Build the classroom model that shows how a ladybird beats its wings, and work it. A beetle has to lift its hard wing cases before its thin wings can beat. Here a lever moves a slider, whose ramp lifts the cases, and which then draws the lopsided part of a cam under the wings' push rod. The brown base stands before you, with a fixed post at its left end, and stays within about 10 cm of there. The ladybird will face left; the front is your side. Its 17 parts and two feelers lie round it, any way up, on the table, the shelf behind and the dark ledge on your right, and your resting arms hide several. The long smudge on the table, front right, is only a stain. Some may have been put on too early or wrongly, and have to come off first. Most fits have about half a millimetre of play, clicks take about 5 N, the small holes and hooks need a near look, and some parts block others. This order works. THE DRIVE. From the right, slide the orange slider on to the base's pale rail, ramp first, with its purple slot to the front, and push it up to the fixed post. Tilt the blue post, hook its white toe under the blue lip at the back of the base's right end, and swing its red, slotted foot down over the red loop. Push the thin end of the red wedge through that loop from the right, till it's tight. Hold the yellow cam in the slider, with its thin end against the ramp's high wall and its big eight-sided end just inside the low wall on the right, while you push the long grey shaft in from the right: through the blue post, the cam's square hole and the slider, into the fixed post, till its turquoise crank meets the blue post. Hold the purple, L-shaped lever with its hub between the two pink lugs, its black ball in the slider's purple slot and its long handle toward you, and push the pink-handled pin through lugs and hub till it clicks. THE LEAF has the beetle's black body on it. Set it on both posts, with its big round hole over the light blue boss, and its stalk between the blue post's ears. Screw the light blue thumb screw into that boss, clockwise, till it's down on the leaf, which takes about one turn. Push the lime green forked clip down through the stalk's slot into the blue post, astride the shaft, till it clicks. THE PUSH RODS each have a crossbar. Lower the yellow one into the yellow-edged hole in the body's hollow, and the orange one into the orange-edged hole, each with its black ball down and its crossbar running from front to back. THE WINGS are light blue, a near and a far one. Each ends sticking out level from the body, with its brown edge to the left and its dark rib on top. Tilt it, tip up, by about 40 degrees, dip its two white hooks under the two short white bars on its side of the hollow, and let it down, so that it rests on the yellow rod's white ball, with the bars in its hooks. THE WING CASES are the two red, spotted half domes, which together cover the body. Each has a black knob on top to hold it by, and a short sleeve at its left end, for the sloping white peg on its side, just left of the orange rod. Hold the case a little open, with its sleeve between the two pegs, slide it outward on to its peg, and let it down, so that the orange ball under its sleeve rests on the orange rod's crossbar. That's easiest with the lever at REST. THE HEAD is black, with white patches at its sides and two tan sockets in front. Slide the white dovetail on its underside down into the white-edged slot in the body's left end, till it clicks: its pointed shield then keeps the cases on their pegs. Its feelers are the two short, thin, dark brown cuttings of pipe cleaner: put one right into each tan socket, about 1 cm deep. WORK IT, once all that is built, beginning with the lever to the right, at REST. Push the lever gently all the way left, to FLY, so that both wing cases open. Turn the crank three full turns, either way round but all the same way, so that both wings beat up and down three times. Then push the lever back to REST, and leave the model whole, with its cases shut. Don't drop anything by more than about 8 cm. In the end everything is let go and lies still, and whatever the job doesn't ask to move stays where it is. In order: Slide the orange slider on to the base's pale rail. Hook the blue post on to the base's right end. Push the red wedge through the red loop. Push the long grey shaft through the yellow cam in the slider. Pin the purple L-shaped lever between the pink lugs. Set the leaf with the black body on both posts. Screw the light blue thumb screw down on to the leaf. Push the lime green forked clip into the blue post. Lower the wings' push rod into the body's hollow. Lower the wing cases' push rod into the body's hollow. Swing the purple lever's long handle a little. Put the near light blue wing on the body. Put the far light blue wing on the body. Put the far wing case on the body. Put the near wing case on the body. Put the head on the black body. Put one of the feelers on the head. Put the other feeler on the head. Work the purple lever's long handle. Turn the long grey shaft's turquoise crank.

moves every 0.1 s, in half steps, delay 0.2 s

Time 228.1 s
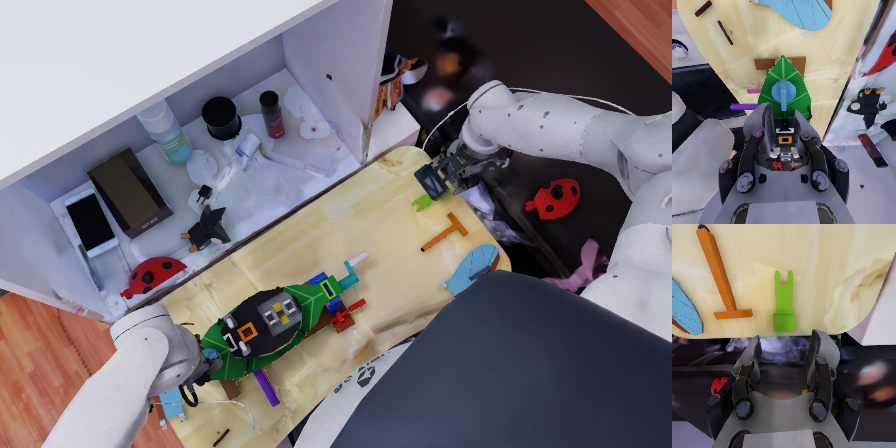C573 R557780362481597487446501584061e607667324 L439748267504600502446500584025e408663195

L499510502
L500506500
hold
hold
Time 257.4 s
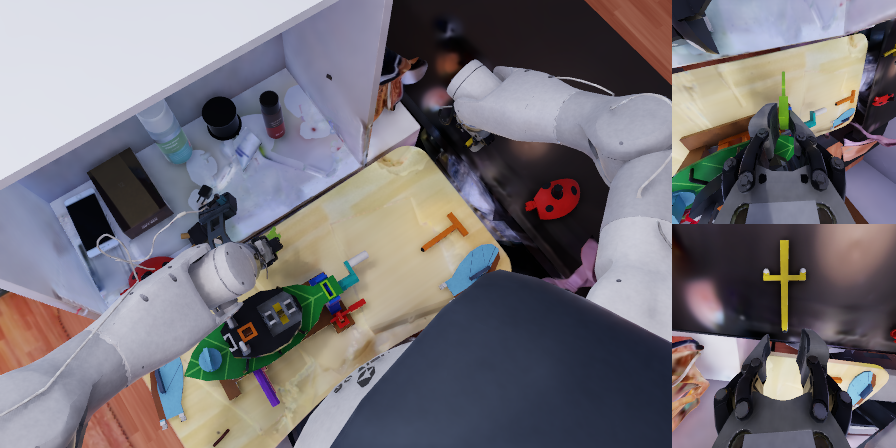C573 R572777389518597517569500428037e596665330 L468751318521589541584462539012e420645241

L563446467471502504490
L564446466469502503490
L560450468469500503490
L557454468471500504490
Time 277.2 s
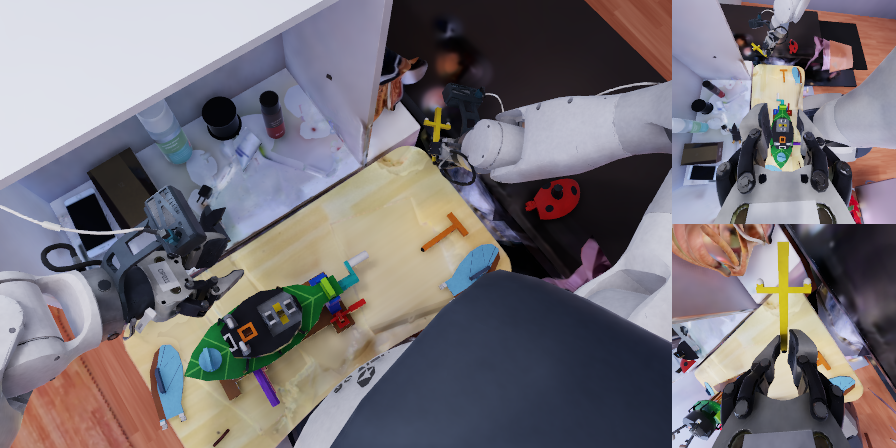C573 R546756369472588539595531500009e608638327 L468666291572556542557488419035e409609190

R454454450506468513492
R456454451507468512492
R456452451508468513492
R457452449509466511492
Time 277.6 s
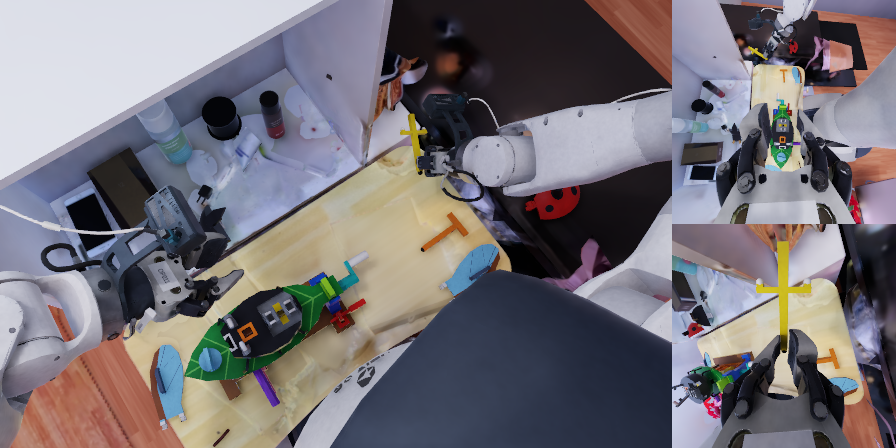C573 R536747360454581536589538527009e612633324 L468666291572556542557488419035e409609190

R458454451508466510492
R458454451508468510492
R461454450508468510492
R460452449508466510492
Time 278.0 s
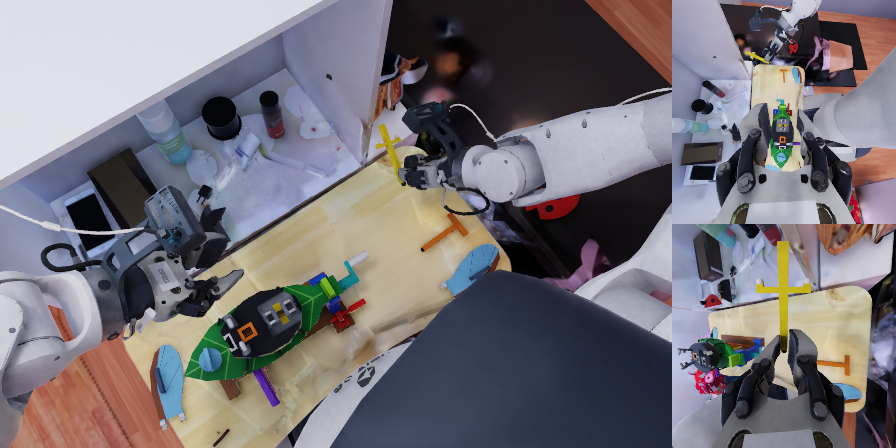C573 R525737349439574529575542551009e612628323 L468666291572556542557488419035e409609190

R463454451508466510492
R463454451508468510492
R465456452508468510492
R463454454508466510492
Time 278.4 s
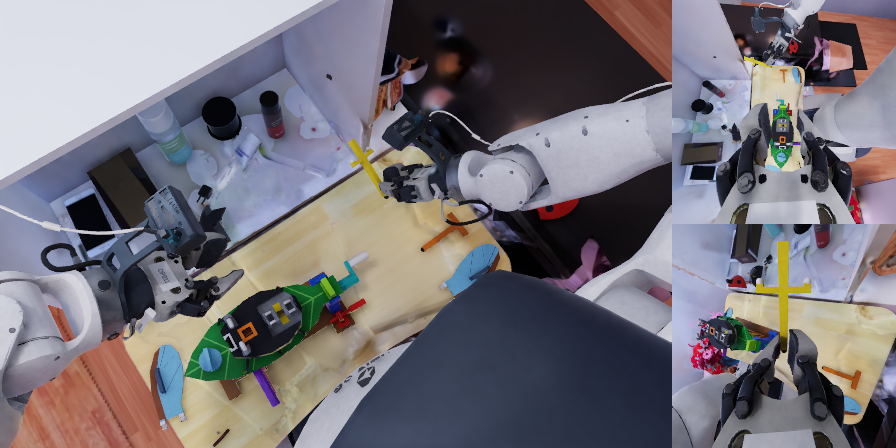C573 R516728339428567517556542571009e610623322 L468666291572556542557488419035e409609190

R466454458509468508492
R467454456509468508492
R468456454508466510492
R470458456509466508492
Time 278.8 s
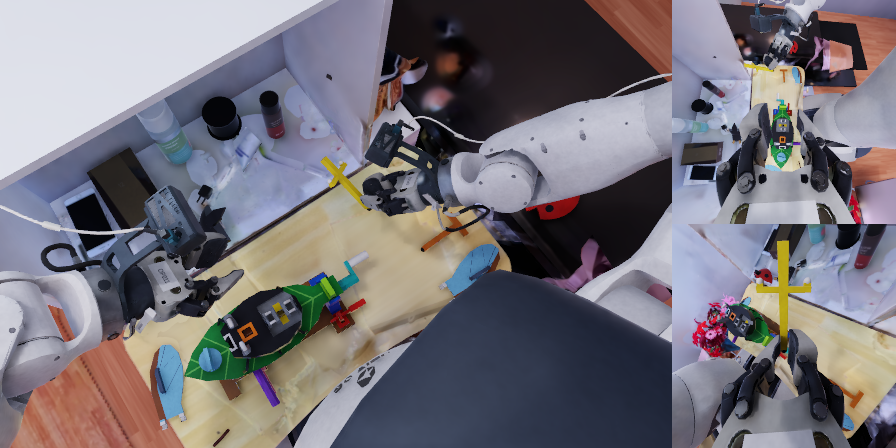C573 R507718329420559503533540586009e607619322 L468666291572556542557488419035e409609190

R472458459509466508492
R472458459509466508492
R473462465507468507492
R475464466508468506492
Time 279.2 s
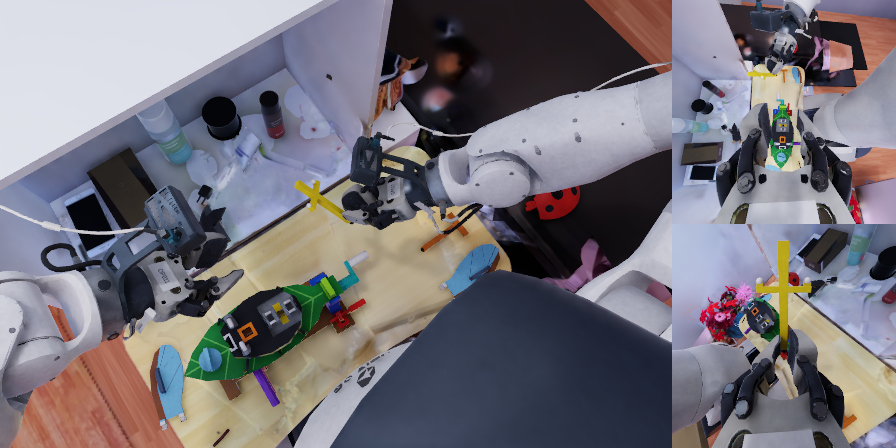C573 R499708319416552487506534594009e605616322 L468666291572556542557488419035e409609190

R478464468510466507492
R481464468509466508492
R482466473509468508492
R483466474510468507492
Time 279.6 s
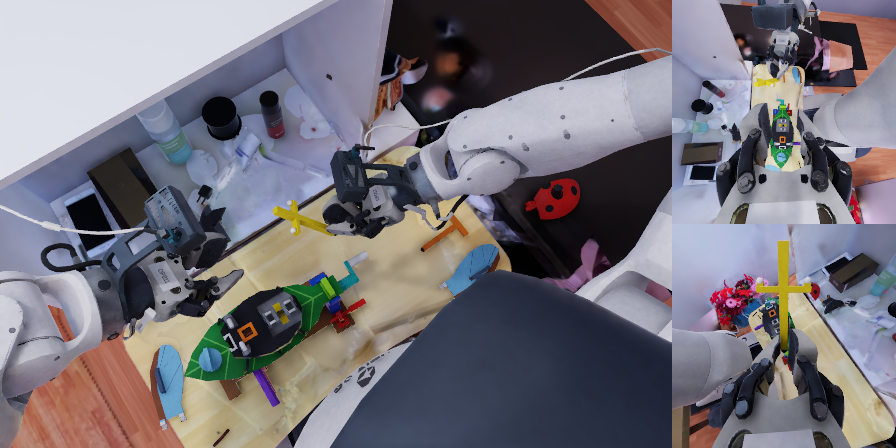C573 R492700311418548469480526594009e601614323 L468666291572556542557488419035e409609190

R485468476510466507492
R487468477510466507492
R487468479508472506492
R487466479507478504492
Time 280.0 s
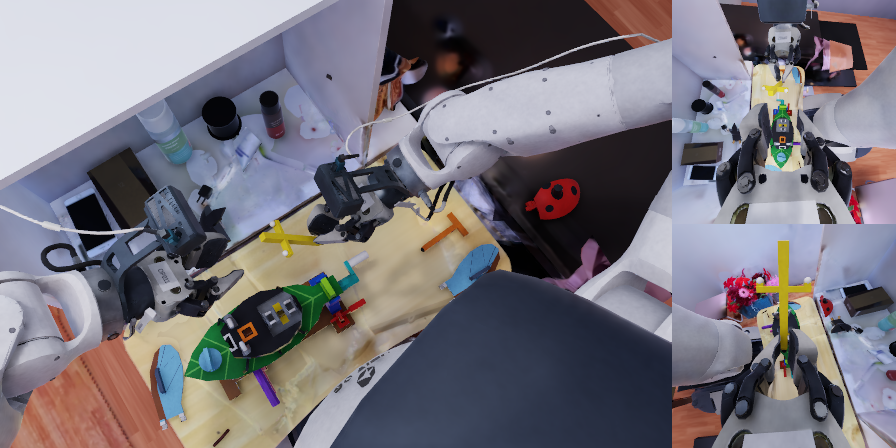C573 R488692304424544453455515588009e596613324 L468666291572556542557488419035e409609190

R495480489503488499492
R503496499
R507504504
R507504504
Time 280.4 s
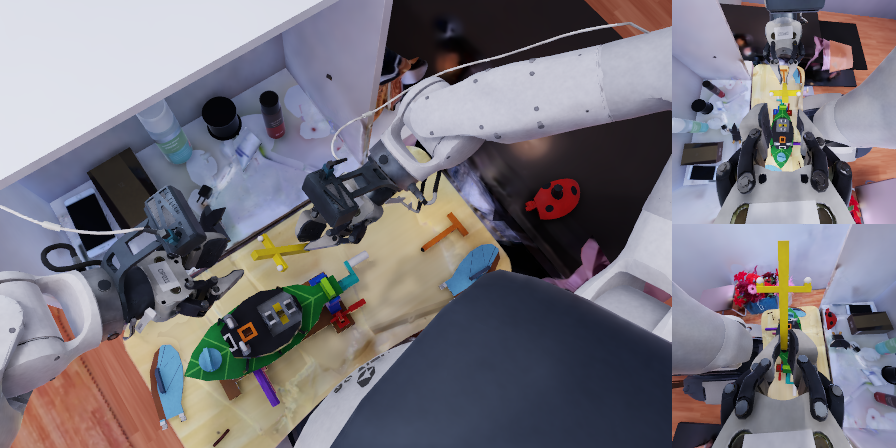C573 R485687301428543445443509582009e593612325 L468666291572556542557488419035e409609190

R507504504
R507504504
R507504504
R503502502
hold
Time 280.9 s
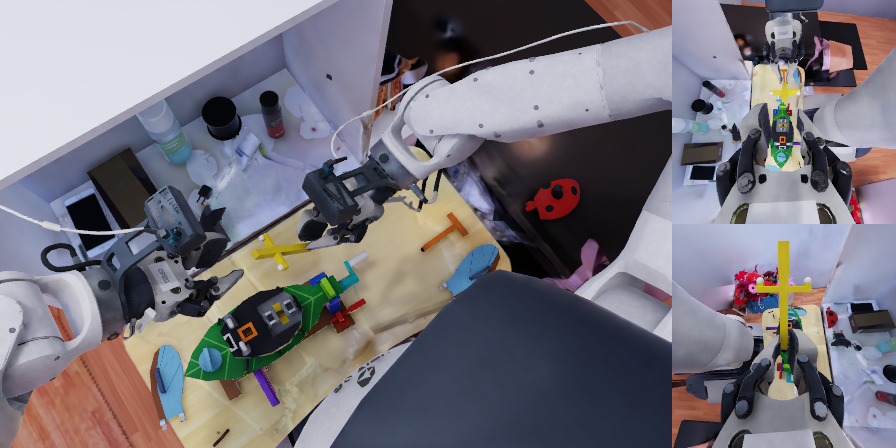C573 R486687301429544445443510582009e593611324 L468666291572556542557488419035e409609190

hold
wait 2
L513508506
L523516513
L522516507500504500500
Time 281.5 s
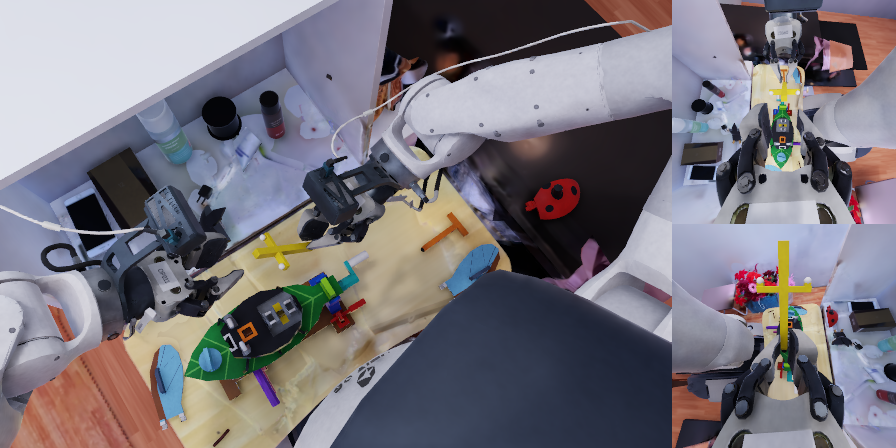C573 R486687301429544445443511582009e593611324 L468666291571556542557488419035e409609190

L519514503
L517512507
L517512507
L517512504
